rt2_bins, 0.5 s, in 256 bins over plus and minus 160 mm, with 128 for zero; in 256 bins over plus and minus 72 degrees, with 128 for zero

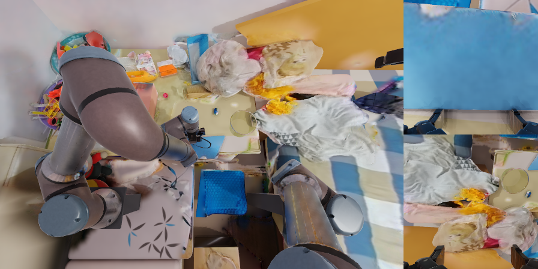R 375 -470 626, 51 0 -86, -3 100 -3, 87. L 380 61 3, 0 1 -100, -9 100 1, 88. Camera 73 16 942, 32 -1 -95, 0 -100 1

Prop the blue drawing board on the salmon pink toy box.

0 128 128 128 128 128 128 1 128 128 142 128 128 128 0
